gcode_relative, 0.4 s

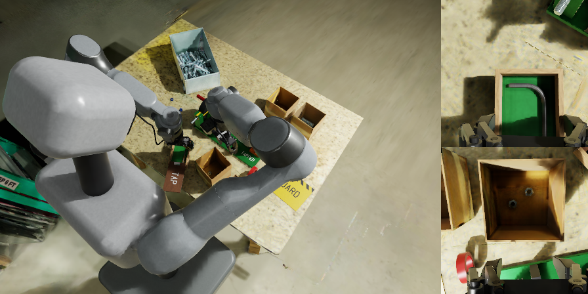R 437 -46 143, 10 -2 -100, 19 98 0, 65. L 360 142 39, 18 12 -98, 54 -84 0, 80. Camera -47 -406 1143, 41 33 -85, 63 -77 0

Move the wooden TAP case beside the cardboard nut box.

T1 G91 G1 X0.0 Y0.0 Z0.0 A0.0 B0.0 C0.0 S66.2
T2 G91 G1 X-1.0 Y0.0 Z-18.2 A0.2 B0.0 C3.6 S39.0
